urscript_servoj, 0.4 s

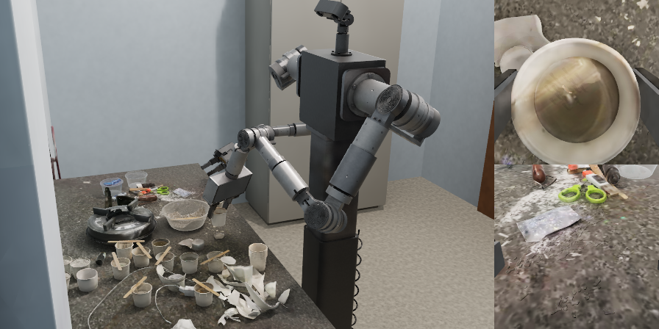R joints 60 -73 -78 -118 29 25 -7, 359 -413 73, 91 2 -42, 0 -100 -3, 80. L joints -121 -88 149 -109 -28 97 -7, 467 82 117, 20 -36 -91, -89 -45 -2, 55. Camera 945 1676 887, -32 -88 -34, -94 34 0
servoj([1.0508, -1.2718, -1.3542, -2.0579, 0.4988, 0.4410, -0.1160]) # right
rq_move(0) # right
servoj([-2.1160, -1.5372, 2.5974, -1.8994, -0.4805, 1.6892, -0.1261]) # left
rq_move(80) # left

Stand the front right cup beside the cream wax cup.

servoj([-2.0065, -1.8754, 2.8144, -1.7419, -0.0880, 1.7918, -0.6015]) # left
rq_move(94) # left
